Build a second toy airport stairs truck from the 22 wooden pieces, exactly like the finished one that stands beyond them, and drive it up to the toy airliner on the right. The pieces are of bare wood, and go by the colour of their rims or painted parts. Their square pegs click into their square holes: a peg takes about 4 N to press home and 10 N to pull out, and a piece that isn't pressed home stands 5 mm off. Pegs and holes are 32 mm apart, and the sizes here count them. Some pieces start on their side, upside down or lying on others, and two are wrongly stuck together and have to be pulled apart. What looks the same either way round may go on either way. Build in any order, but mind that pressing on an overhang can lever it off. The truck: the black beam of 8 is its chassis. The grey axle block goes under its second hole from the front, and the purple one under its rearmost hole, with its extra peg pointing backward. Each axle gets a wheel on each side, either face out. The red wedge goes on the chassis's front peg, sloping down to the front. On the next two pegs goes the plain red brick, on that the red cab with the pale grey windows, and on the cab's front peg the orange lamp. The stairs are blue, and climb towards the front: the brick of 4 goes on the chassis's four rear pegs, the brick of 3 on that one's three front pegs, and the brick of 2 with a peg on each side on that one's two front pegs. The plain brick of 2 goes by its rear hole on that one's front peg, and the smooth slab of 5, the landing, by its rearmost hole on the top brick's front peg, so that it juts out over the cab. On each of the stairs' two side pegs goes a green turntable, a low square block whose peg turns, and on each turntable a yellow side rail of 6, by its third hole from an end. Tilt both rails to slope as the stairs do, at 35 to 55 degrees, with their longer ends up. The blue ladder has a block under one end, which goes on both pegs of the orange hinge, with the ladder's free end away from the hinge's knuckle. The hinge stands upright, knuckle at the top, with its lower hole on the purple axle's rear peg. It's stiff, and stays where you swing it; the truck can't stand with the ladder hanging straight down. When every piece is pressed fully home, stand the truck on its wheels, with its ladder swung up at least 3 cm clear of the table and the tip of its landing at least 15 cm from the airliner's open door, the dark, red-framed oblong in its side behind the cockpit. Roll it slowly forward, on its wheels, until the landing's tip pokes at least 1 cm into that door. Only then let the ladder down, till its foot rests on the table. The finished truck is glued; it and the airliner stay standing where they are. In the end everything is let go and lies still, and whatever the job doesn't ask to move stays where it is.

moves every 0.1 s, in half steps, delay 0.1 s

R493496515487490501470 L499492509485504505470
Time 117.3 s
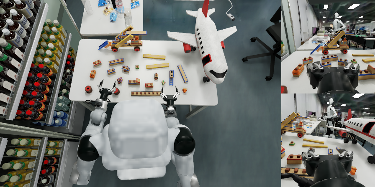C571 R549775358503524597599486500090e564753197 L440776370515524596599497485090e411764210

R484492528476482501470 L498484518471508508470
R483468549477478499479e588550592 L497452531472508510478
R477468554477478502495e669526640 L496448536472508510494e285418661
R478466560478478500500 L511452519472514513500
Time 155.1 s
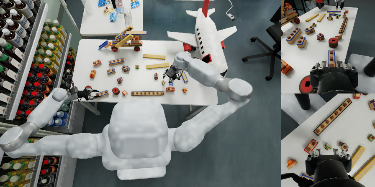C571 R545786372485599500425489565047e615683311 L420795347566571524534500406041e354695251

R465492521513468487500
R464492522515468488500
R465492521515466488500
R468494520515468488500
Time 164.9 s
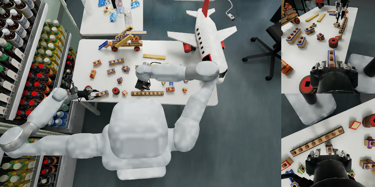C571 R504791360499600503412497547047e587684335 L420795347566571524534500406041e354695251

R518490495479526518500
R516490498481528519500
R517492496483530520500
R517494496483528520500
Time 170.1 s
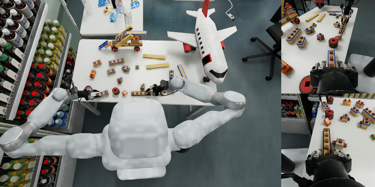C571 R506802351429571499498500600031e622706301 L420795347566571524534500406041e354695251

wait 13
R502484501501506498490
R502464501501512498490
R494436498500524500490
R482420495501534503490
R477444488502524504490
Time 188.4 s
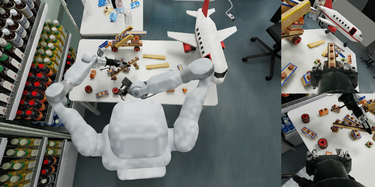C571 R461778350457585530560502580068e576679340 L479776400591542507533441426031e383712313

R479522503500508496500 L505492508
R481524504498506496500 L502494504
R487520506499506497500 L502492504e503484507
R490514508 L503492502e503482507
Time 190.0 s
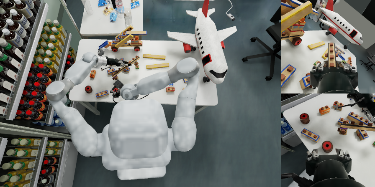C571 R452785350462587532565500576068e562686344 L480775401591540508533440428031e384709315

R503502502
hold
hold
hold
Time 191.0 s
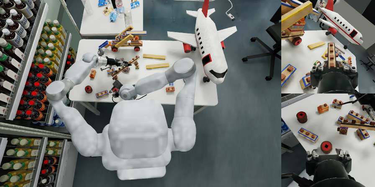C571 R451790353464587534566499575068e559690345 L480775401591540508533439428031e384709315

R490526508
R491518506
R492516505
R493516503
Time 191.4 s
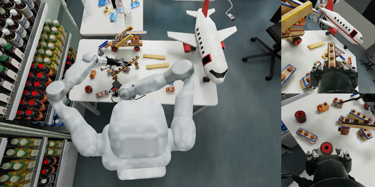C571 R449794354463587533566499575068e559694345 L480775401591540508533439428031e384709315

R495516504e498528499
R493514503e501530498
R495512504
R497506505500500500460
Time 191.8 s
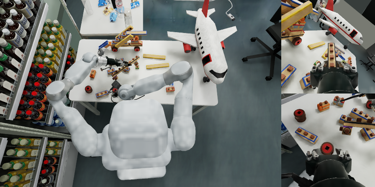C571 R448797355464587533566499575068e558698345 L480775401591540508533439428031e384709315

R497502501498498499460
R498502499498498499460
R500500500500500500460
R500500500500500500460
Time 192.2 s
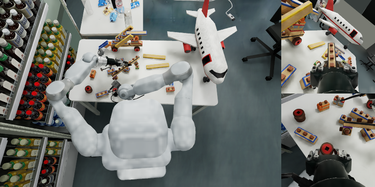C571 R448797355464587533566499575051e558698345 L480775401591540508533439428031e384709315

R498500499500500500460
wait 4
R500480500505498503490
R500458500509496504490
R520438517521488509490
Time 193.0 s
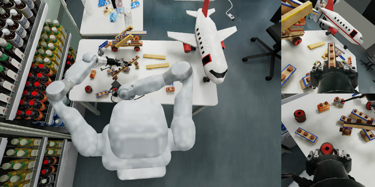C571 R448794355463586535565497576051e561697344 L480775401591540508533439428031e384709315

R539432535529484514490e587476482
R559452538526486512490e599484476
R555464528522488510490
R548472529521490509490
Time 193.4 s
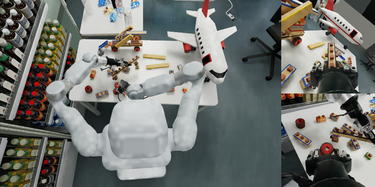C571 R455784362452575545558488581051e574693341 L480775401591540508533439428031e384709315

R550474530522490507490
R554474535525490506490
R550478532520492506490
R550480532520492506490e567502462
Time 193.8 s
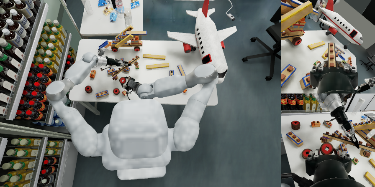C571 R465778369444564553552478582051e588690335 L480775401591540508533439428031e384709315

R554474537523492508490e570506454
R553482532520494506490
R550482532522494507490
R551476540526494507490
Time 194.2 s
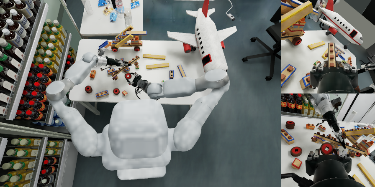C571 R474773377438552559549467581051e600690328 L480775401591540508533439428031e384709315

R555484540521496504490
R552484541521496504490
R548480543523498505490e536514466
R546488539521498504490e529516469
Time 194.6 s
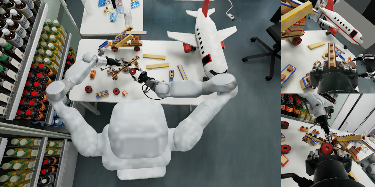C571 R483768384433538564547455576051e607690321 L480775401591540508533439428031e384709315

R530492527514498504490
R520504527509500501490
R510508525509500501490
R505510525509500501490
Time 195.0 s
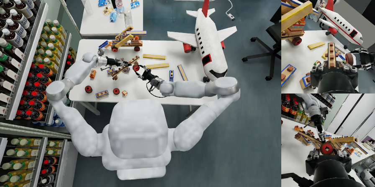C571 R489767390432530567547449572051e610692318 L480775401591540508533439428031e384709315

R504510519
R504508517504498500490
R503506514
R503508514504500500490
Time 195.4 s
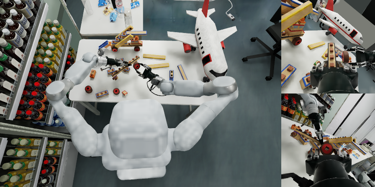C571 R489768394431527567547446570051e609694319 L480775401591540508533439428031e384709315

R501504513506500502490
R501506510
R503504507
hold
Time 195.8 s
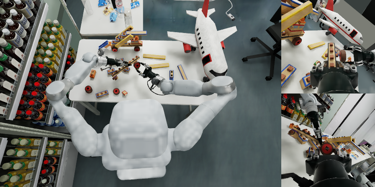C571 R490769397431524568548444568051e608695320 L480775401591540508533439428031e384709315

hold
hold
R501504503
R502508508501498498490
R501508506
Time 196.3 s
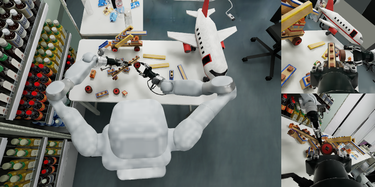C571 R490770398431524568547444568051e608695320 L480775401591540508533439428031e384709315

R500506504
R497506505
R497506508
R497506508
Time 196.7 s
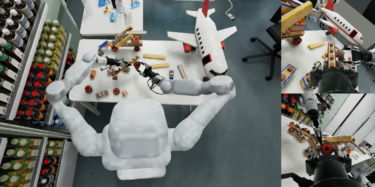C571 R490771399431524568547444568051e607696321 L480775401591540508533440428031e384709315

R498502503
hold
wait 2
R500504504 L504498498
R497506508 L504496498
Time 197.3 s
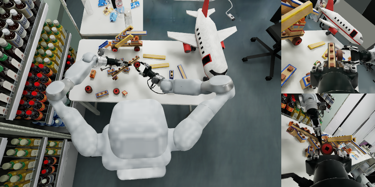C571 R490771400431524568547444568051e607696322 L480776401591540508533440428031e384709315

R496508509501494506490 L505494496498502499490
R499508509502490511490 L509490494
R503510507506502502490 L512492493
R502508504511514490490 L512494493
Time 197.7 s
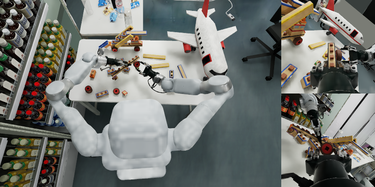C571 R489772401428520566547444568051e606697322 L480776402591541509534440428031e384708315

R502504501499514487490 L512492493
R500502500484508488490 L510494492e505488508
R502498504483496496490 L510490495e506486509
R505498503487486506490 L510490495
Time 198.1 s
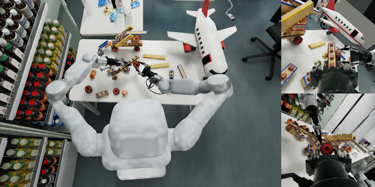C571 R489773401432528568547445569051e605697323 L479776401591541508534439428031e384708315

R507502504500494504490 L512492496
R505504503512504500490 L512492496
R504504498509504501490e502522497 L507498497
R504500493e508512491 L502504501
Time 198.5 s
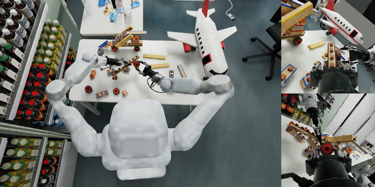C571 R489772401430524567546444569051e606696322 L480775401591541508534439428031e384707316

R503496492 L500506504
R500496493 L497508505502500501490
R499496494 L494506506
R498498496 L494506506
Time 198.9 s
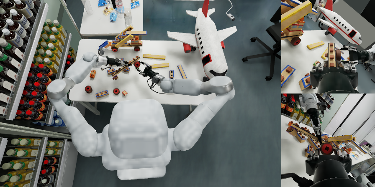C571 R490772400430524568547444568051e607698321 L481775401592539507531439427031e385707317

R498498496 L493506507
R498498496 L491506506
R498498496 L491506506
R498498496 L493506507
R498498496 L494506506
L494506506
R497498498 L492506505
L492506505
L492506505
L494506506
L494506506
R498500499 L496502502
R500500500 L500500500500500500490
R500500500500500500514
R502500501500500500511
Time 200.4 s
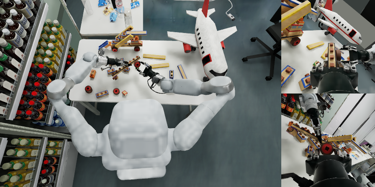C571 R490772400430524567547444569051e607697321 L481775401592539507531439427031e385707316

R502502501500500500510
R511506509 L504498498
R511506512 L505498496
R511506512 L504498498
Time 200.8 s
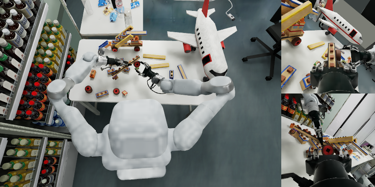C571 R489771399429524566546445569062e608697321 L480775401591540507532439427031e385707317

R511506509
R515500495
R523496486
R537490469
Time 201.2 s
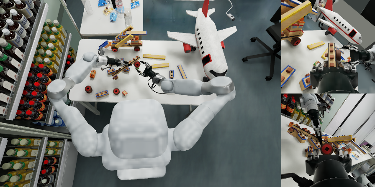C571 R492771398430524567547444569062e610697318 L481775401592540507532439427031e385707317

R545484455
R529490469 L492498495507502514490
R506496487 L485496490514502530490
R497498498 L480486487518502535490
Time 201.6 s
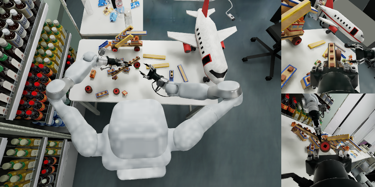C571 R498769393430524568547444569062e615695313 L479776401588546508536444425031e384705316

L483486482519504534490
L479490477519506534490e479436482
L479488477519506534490e481434481
L475488479521506535490
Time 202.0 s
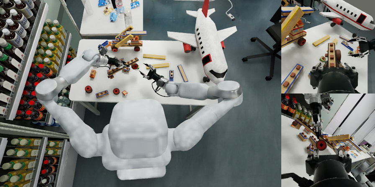C571 R497769393430524567547444569062e614695313 L474774398573567515547467418031e378692311

L475488479522506533490
L478488479524508530490
L478488479524508530490
L476490478525508531490e492446478
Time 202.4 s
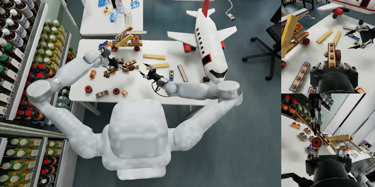C571 R497769393430524567547444569062e614695313 L469772395557579524548492413031e375683307

L478488479527510529490e496442481
L477490476527512529490
L477492476528512527490
L481492474527512525490
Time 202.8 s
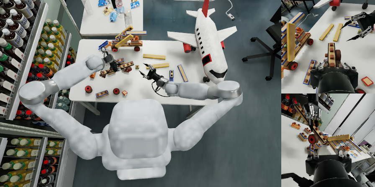C571 R497769393430524567547444569062e614695313 L464770391542583537540519410031e373675302

L482492472527512525490e495460478
L486492470527514525490e500454478
L489492469530516524490
L493494467529516521490
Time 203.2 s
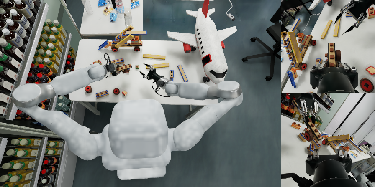C571 R497769393430524567547444569062e614695313 L461768387532580551527544414031e372669298

L494496465528516520490e497474482
L499496464529520518490e503470485
L501496465529520518490
L505500463528520516490
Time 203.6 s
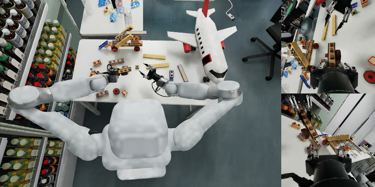C571 R497769393430524567547444569062e614695313 L460767382529573562511561422031e372666295

L507500464528522516490
L508504465527522513490e509482501
L511502469527522513490e515478510
L512504467526526512490
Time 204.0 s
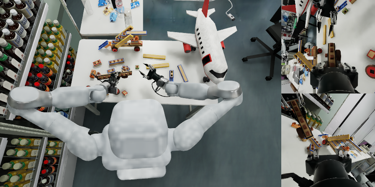C571 R497769393430524567547444569062e614695313 L462766376533562571493577437031e372664294

L513504468527526510490
L514504471525526509490
L518508471523526508490e518494524
L522506476525528506490e522494528
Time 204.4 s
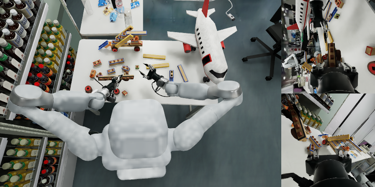C571 R497769393430524567547444569062e615695313 L467766370545548576475588459031e374664297

L523510479522530507490
R524488482491498496506 L518508487518526505490
R546478465481496493506 L516506494517524504490
R554472468481498493505 L515506495515520503490
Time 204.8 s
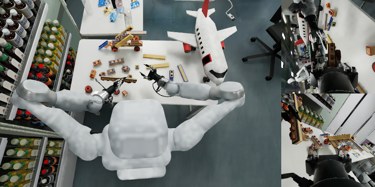C571 R500768390429529565544447572065e617693309 L471766367557540572467591476031e377663302

R549470465481496493500e547482416 L516504498513520501490
R551468461479496491500e545488408 L517504499513522501490
R555460466480498494500 L516502501513522501490
R531470482488498497500 L509504501506514502490
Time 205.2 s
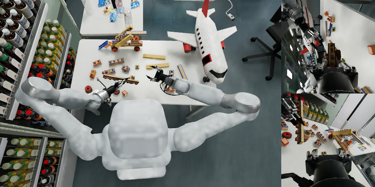C571 R512763381430545555538458582068e627688291 L476767366568533565463592492031e380665306

R508478469489500495500 L509502504506514502490
R492482442479498491500 L518500502512522500490
R487474432478496493500 L517502504512524500490
R471476441481496493500 L516506505510522499490
